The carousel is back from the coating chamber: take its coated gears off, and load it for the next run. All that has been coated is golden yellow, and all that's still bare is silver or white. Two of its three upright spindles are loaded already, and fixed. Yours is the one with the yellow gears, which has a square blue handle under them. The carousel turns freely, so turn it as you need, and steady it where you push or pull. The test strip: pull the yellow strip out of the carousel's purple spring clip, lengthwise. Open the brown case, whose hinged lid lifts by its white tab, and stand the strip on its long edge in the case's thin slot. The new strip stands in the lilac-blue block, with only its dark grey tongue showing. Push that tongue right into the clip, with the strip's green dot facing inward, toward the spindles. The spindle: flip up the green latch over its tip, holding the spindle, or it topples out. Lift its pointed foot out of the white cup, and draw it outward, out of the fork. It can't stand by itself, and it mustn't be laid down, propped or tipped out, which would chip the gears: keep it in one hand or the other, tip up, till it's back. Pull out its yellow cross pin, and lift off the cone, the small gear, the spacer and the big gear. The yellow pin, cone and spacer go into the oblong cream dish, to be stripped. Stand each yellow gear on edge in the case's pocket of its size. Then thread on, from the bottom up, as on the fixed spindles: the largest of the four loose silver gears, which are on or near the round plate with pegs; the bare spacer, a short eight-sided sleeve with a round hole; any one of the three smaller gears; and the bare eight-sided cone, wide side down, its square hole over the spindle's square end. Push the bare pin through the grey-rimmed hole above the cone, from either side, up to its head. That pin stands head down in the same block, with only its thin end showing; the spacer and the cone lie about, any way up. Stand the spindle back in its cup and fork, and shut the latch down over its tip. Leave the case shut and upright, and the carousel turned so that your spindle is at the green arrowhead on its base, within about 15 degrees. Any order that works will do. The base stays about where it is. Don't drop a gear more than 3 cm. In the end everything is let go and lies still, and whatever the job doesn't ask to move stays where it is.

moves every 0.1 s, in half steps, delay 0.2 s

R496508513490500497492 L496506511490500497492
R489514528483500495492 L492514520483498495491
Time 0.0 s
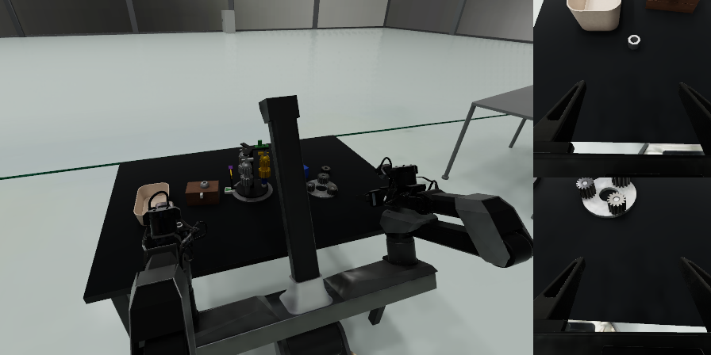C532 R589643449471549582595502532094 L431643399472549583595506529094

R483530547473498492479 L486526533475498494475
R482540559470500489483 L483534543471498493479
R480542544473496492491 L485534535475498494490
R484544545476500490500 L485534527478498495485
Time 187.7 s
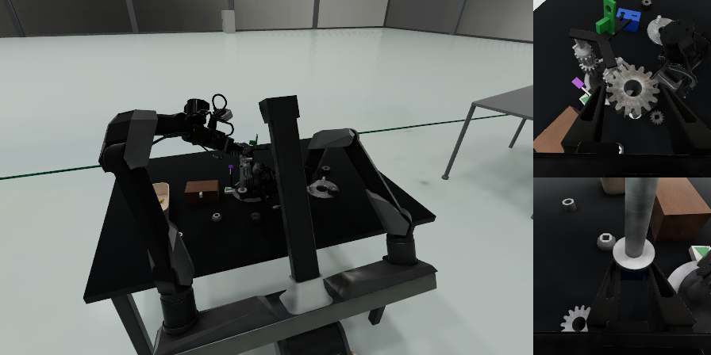C532 R476652460405530498497498600022 L475606465558553561573500431051

L497482503505498497490
L497482503505500497490
L499480504508500496490
L498480506508498496490
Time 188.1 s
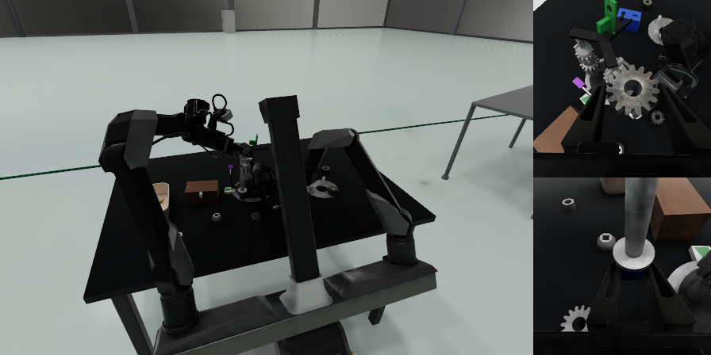C532 R476652460405530498497498600022 L475606465558554561573500431051

L496480505507498498490
L497482503505498497490
L497482503505498497490
L496480505507498498490
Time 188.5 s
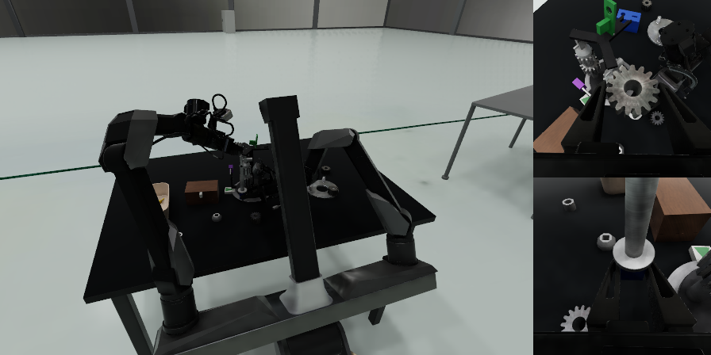C532 R476652460405530498497498600022 L475606466558553562573500431051

L496480505507498498490
L500476500509500497490
L504474495511500497490
L504474493511498497490
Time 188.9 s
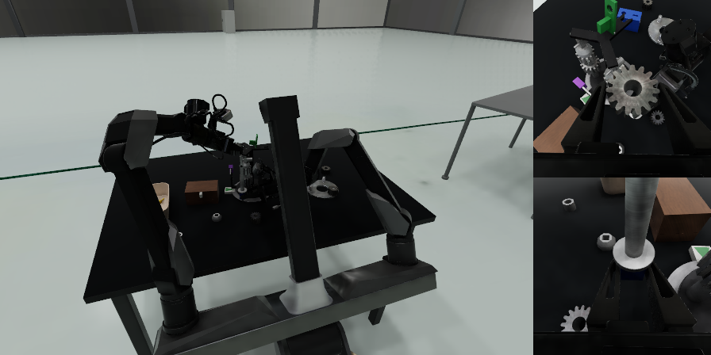C532 R476652460405530498497498600022 L475606466558553562573500432051

L507472492511500497490
L507470492511500497490
L506472494511500497490
L506474494510498495490
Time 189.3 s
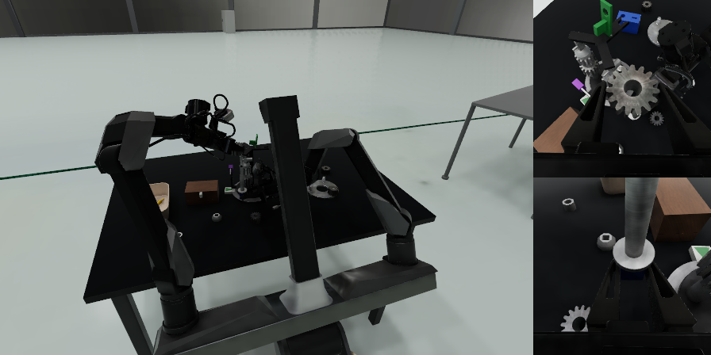C532 R476652460405530498497498600022 L476605464557552563573502432051

L509478492508498496490
L507480492508500496490
L509478492508500494490
L506480494506498495490
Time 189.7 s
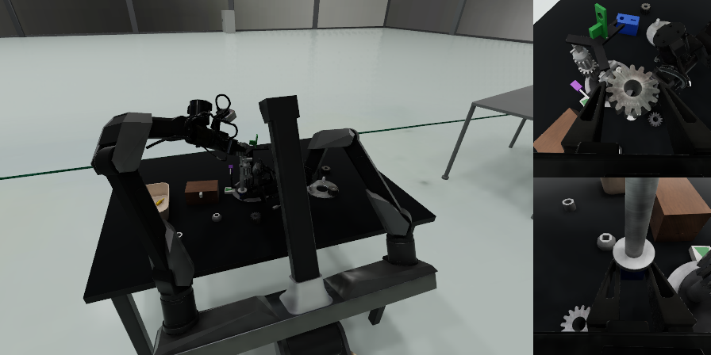C532 R476652460405530498497498600022 L478604462557551564573504432051

L506478494506498495490
L503484497506498495490
L503492497506500495490
L500492500506500495490
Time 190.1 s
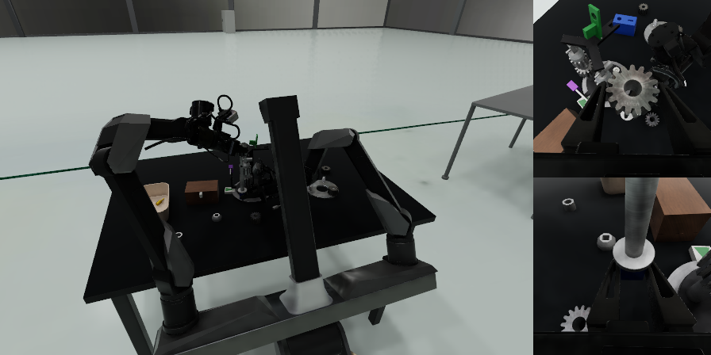C532 R476652460405530498497498600022 L480604460557551565573505432051

L499492502506500495490
L496492505508498496490
L494494505508498496490
L494496505505498497490
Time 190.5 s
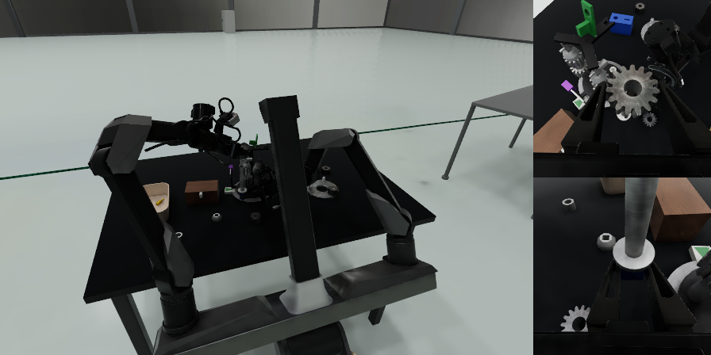C532 R476652460405530498497498600022 L481606459558550564572504431051

L496496505505498497490
L498496506506498495490
L498498506505500497490
L496500505
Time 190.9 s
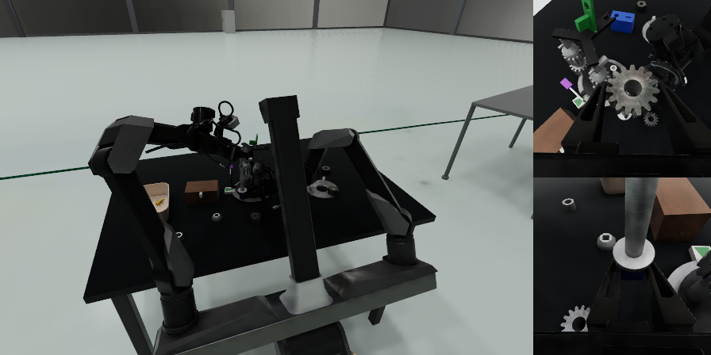C532 R476652460405530498497498600022 L481609459558550564573504431051

L498498506505498497490
L498498506505498497490
L498500506506498495490
L498498506506498495490
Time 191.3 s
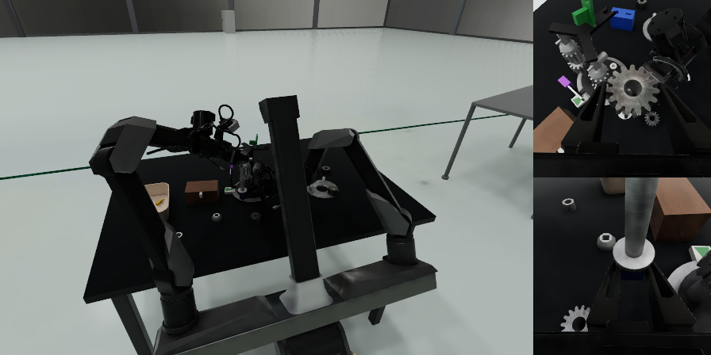C532 R476652460405530498497498600022 L480611460558551564573504431051

L496500505
L496498505505500497490
L498498506
L499500504
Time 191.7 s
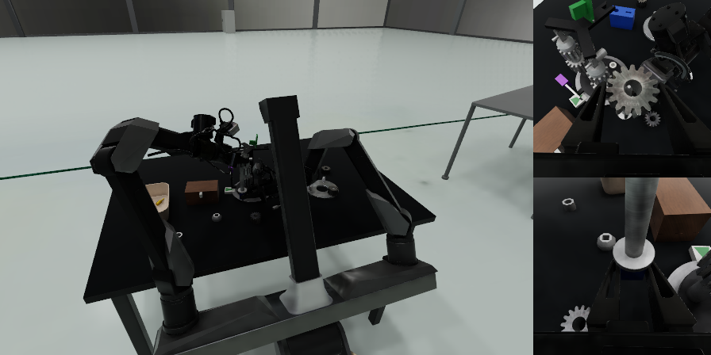C532 R476652460405530498497498600022 L480614460558550564573504431051

L499502504
L499500504
L499502504
L499502504
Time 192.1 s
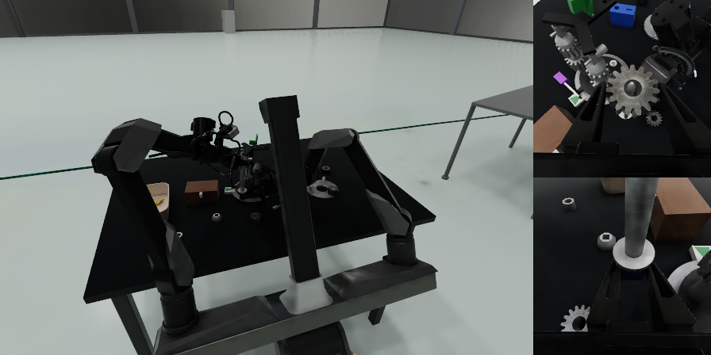C532 R476652460405530498497498600022 L480616460558550564573504432051

L499500504
L498500506
L498502506
L499500504
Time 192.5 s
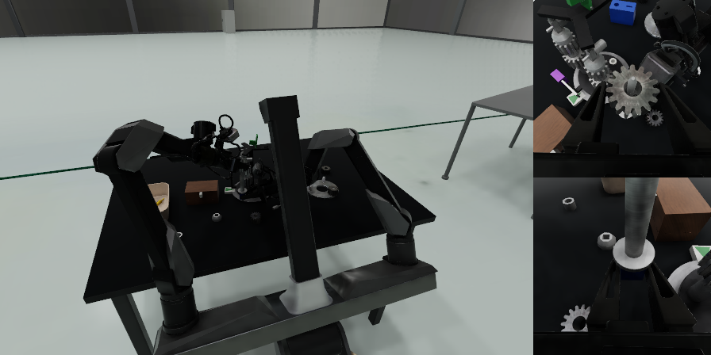C532 R476652460405530498497498600022 L480619460558550564573504431051

L499500504
L499500504505498497490
L499500504
L499502504
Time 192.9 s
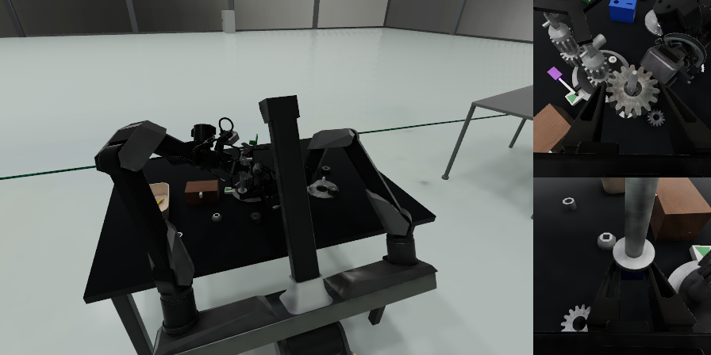C532 R476652460405530498497498600022 L480621460558550564573504432051

L499502504
L499502504
L499502504
L499502504
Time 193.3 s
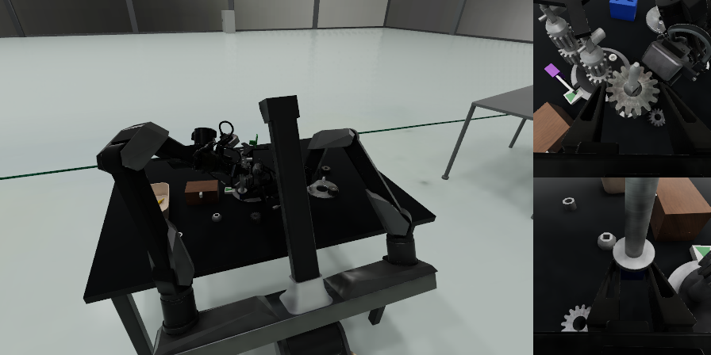C532 R476652460405530498497498600022 L480624460558550565573504432051

L499502504
L499502504
L499504504
L499502504
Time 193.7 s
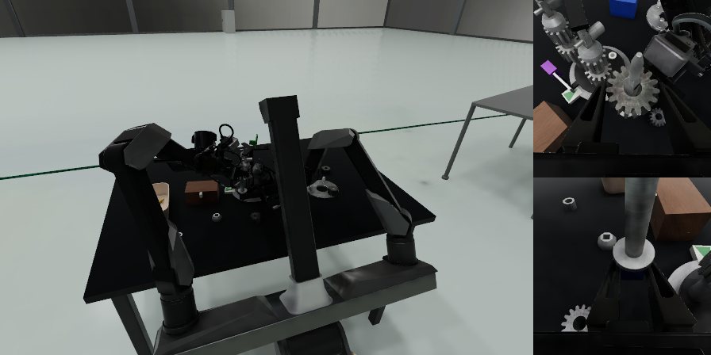C532 R476652460405530498497498600022 L480626460558549565573504432051

L499502504
L499504504
L499502504
L499504504
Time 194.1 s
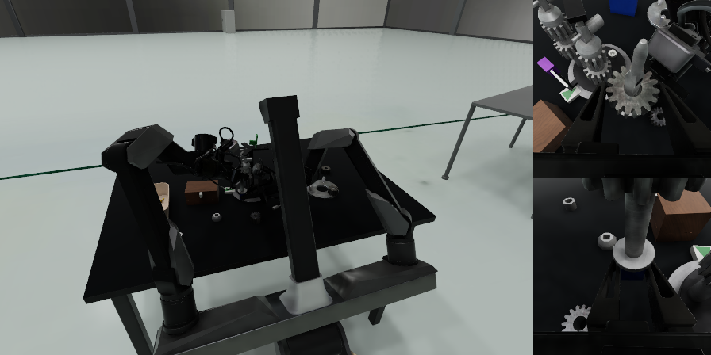C532 R476652460405530498497498600022 L480629460558549565573504432051

L499504504
L499502504
L499502504
L499504504
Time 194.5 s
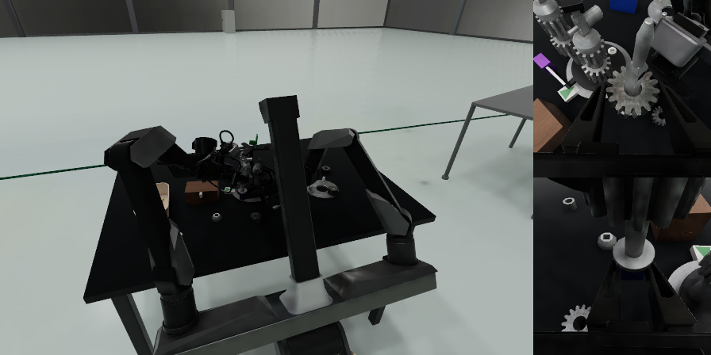C532 R476652460405530498497498600022 L480631460558549565573503432051

L499504504
L499504504
L499504504
L499502504
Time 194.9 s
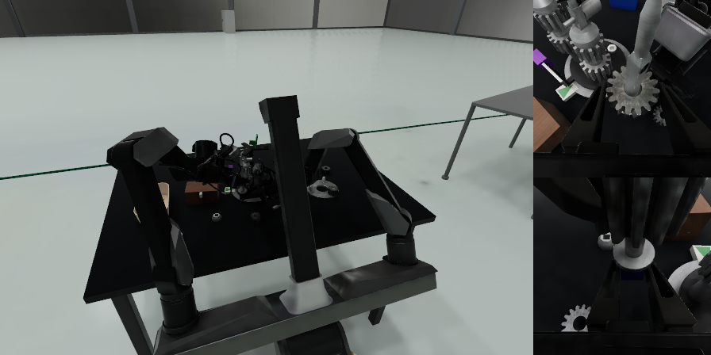C532 R476652460405530498497498600022 L480634460558549565573503432051

L499504504
L499506502
L499504502
L499504504
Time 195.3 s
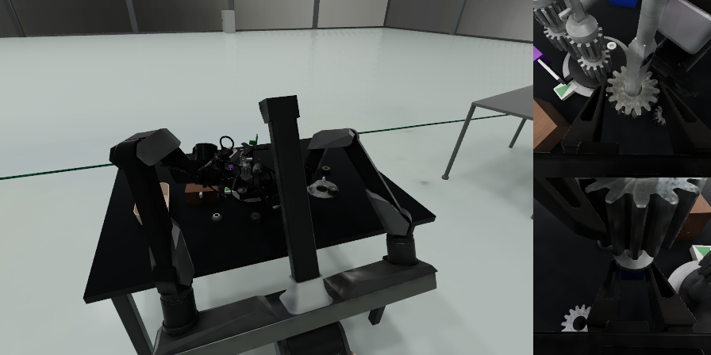C532 R476652460405530498497498600022 L480636460558549565573504432051

L499506504
L497504501
L499504502
L499506504
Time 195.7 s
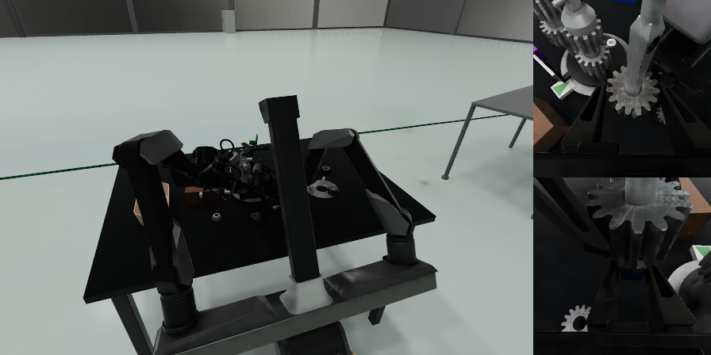C532 R476652460405530498497498600022 L480639460558549565573503432051

L499506504
hold
L499494502
L499492502
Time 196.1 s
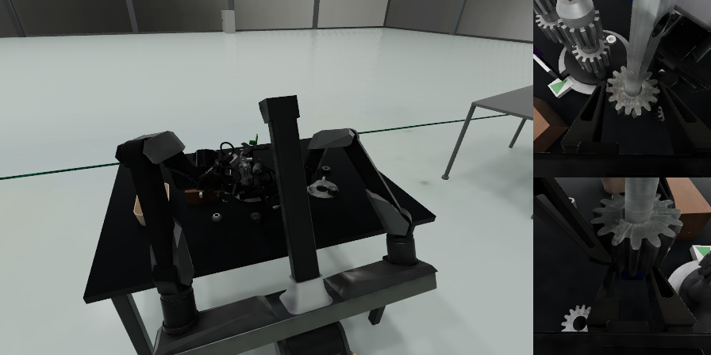C532 R476652460405530498497498600022 L479641460558549565573503432051

L499490504
L499490504
L499490502
L499492502
L499490502
L499490504
L497490503
L499490502
L499490502
L499492504
L497492503
L497492501
L499490502
L499490504
L499490504
L497490503
L497490503
L499490502
L499490502
L497490503
L497492503
L499490502
L499490502504500499516
L497490503504500499516
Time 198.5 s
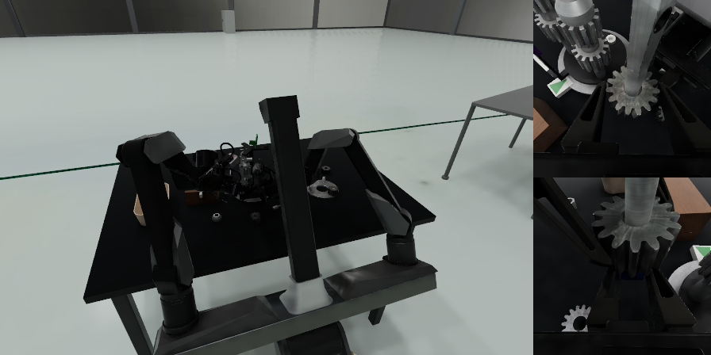C532 R476652460405530498497498600022 L479641460558549565573503432051

L497492501503500499511
R497488495
R497488495
R497490497
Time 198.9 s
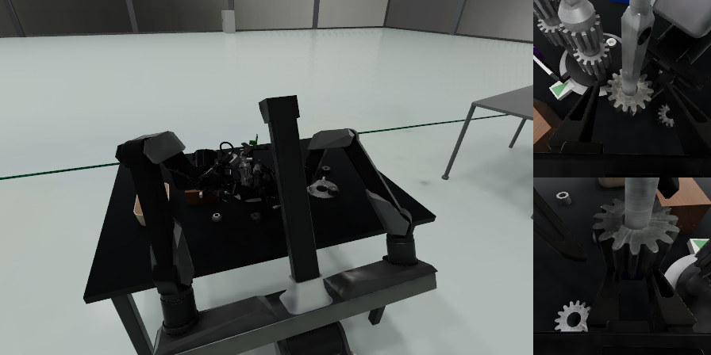C532 R477654461405532499499498600022 L480640461559548566573504432065

R499490497
R499490497 L483482482
R499490497 L467468465
R499490497 L451470456502502501479
R497490497 L443482455501504503479
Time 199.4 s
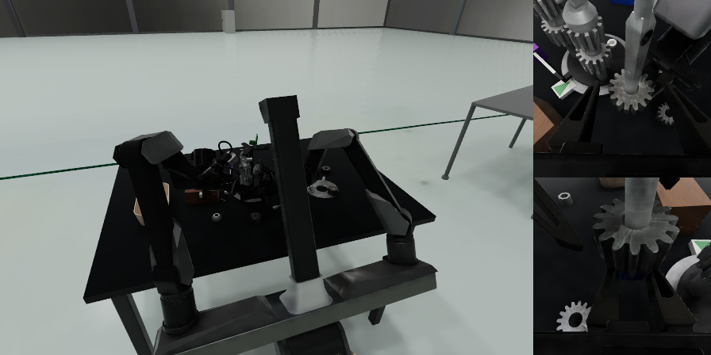C532 R477654461405532499498499600022 L478638459559547565573504432065

R498492499 L438506458499506504488
R498492499 L437520462497510503500
R498492499 L446526471494506505500
R498492499 L446530473494504505500
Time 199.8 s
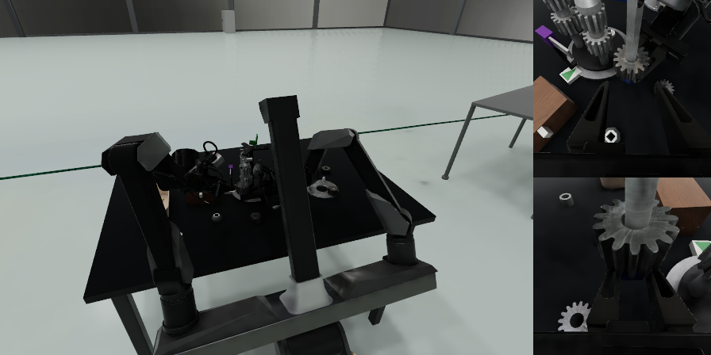C532 R477654460405532499498499600022 L468636450563547562568505427045

R498492499 L443532468495510503500
R498494499 L437536468492508504500
R499494502 L436536470492506504500
R499496502 L434536469493506502500
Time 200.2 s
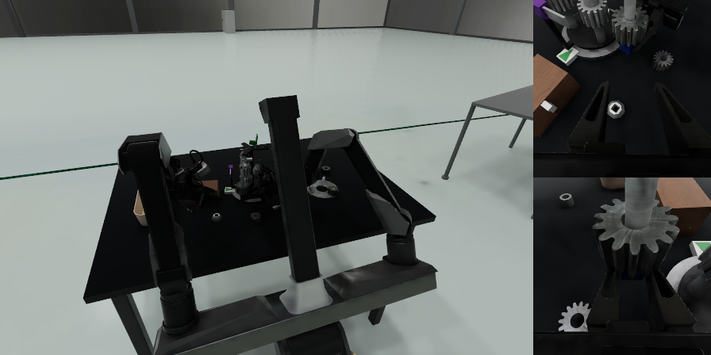C532 R477654460405532499498498600022 L457641443567549555561506421045

L436536470489506501500
L436538470487506500500
L436538470490506499500
L434538469489506496500
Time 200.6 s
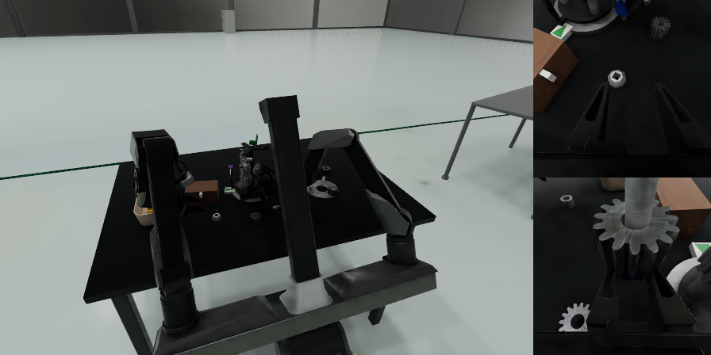C532 R477653460405531498498498600022 L446647436570552549553507416045

L435538467487506496500
L439540468484504497500
L448536471488504498500
L461526477492504498500
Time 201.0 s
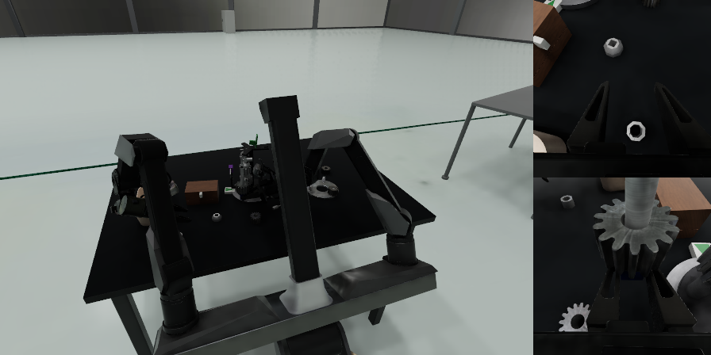C532 R477653460405531498498498600022 L434652429573555541546506411045

L469522480492504498500
L474518484494504498500
L477514487
L480512490498502499500
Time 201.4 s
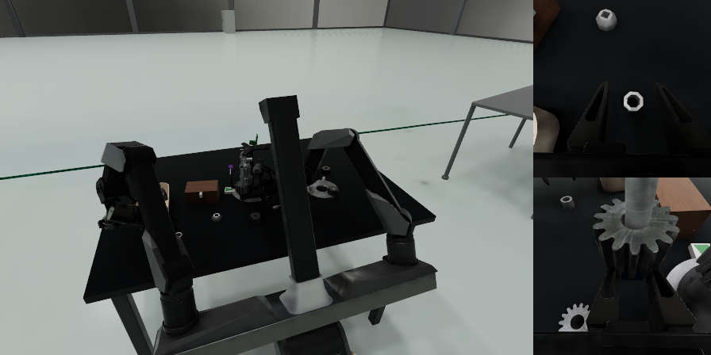C532 R477653460405531499498498600022 L427657425574557536542503409045

L484510491
L486510491498504499500
L488508490
L488508492
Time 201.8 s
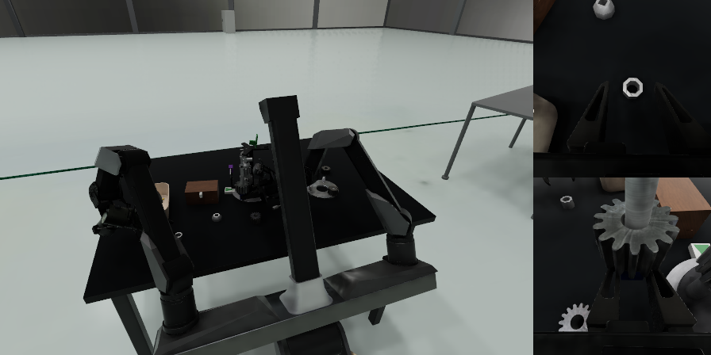C532 R477653460405531499498498600022 L423659423574557534540502408045

L490508493496502499500
L493506496
L496504499
L499502497
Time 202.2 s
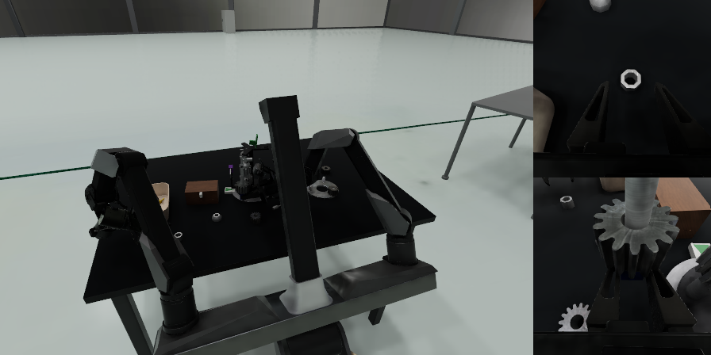C532 R477653460405531499498498600022 L422660422575558532539501408045

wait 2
L513516504
L526532510501500498500
L536540513
L536542511
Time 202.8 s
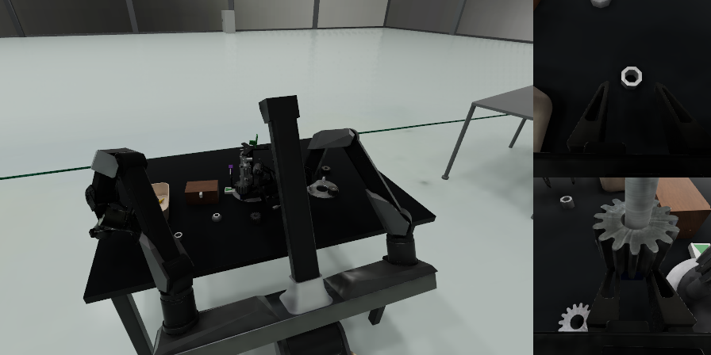C532 R477653460405531499498498600022 L422662422575558532539500408045

L524526505501500498471
L513508500501500498471
L504500499500500500484
L502500501500500500490
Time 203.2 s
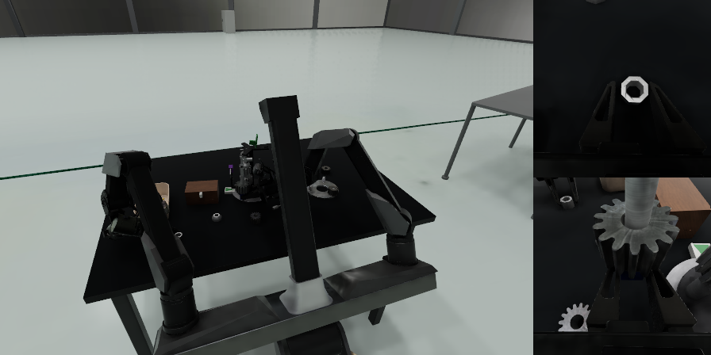C532 R477653460405531499498498600022 L427669424575557532539501408029

L502500501500500500490
L502500501500500500490
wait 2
L502468501
L502438501
L517412518
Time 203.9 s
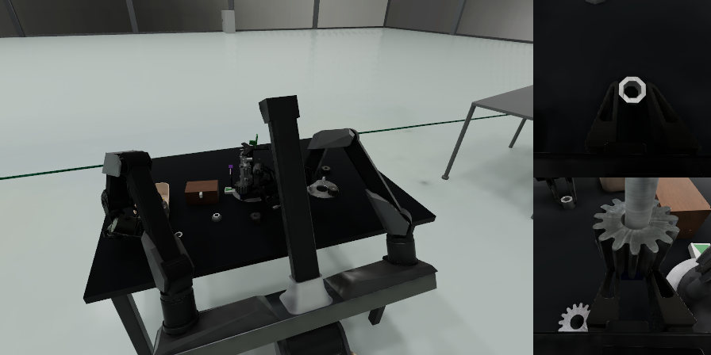C532 R477653460405531499498498600022 L428668424576557533539500408026

L534402531
L550398541505500504490
L556402542507500504490
L563408547508502507490
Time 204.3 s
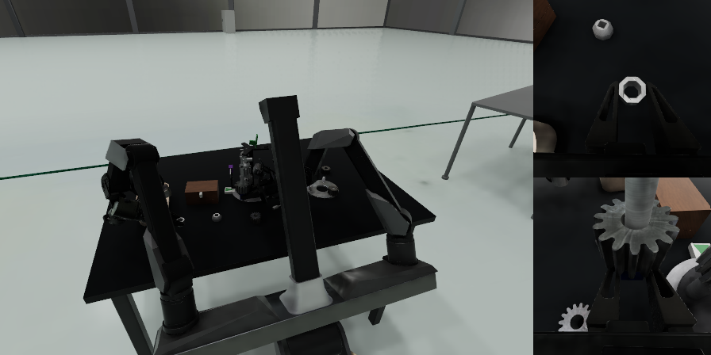C532 R477653460405531499498498600022 L432652427576557533542498409026

L566412550508504507490
L570412551512506508490
L571414549512504508490
L573412550513504506490
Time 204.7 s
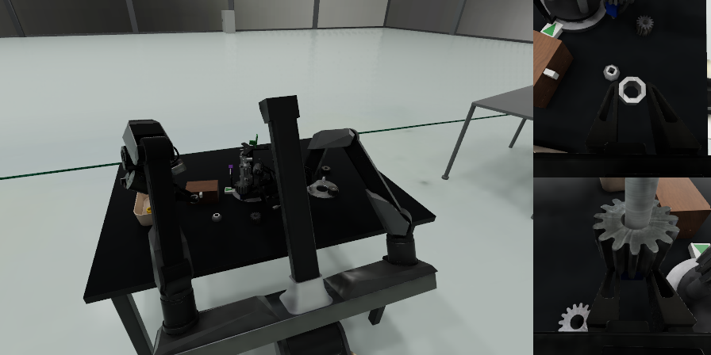C532 R477653460405531499498498600022 L444636437574558534544496411026

L575410550513504504490
L575410550512504502490
L575412550510504501490
L575418550508502500490
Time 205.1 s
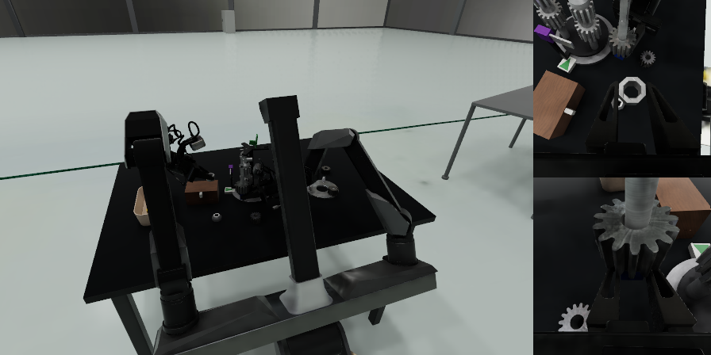C532 R477653460405531499498498600022 L457621447572560536546499411026

L578424551505502497490
L563454540503504497490
L544482528503506499490
L528500519
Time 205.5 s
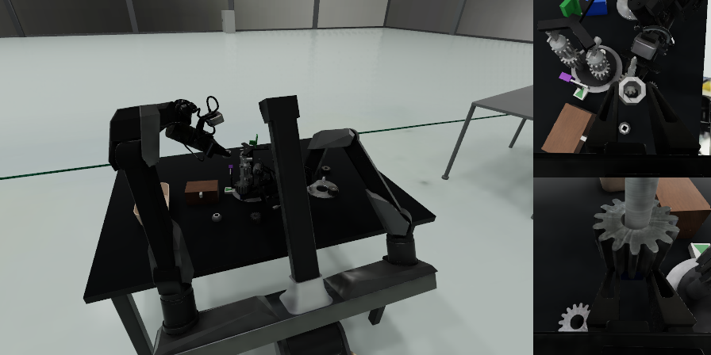C532 R477653460405531499498498600022 L472604458572558539546504411026

L522498515501500498490
L517496512
L515496511
L514498510
